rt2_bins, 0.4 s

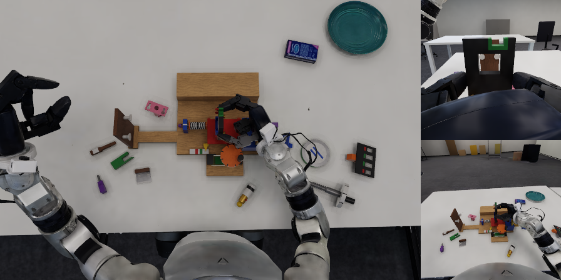R 346 3 148, -2 100 3, 100 2 -2, 53, tips -21 49 120, -23 117 120, -53 46 56. L 318 262 388, 59 -79 -15, 47 19 86, 23, tips 7 68 123, 12 106 121, 51 52 62. Camera 147 23 832, 22 1 -98, 3 -100 0

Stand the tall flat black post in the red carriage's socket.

0 128 128 129 129 128 128 70 128 126 128 128 129 128 128 128 128 128 128 128 128 128 128 179 128 128 128 128 128 128 128 128 128
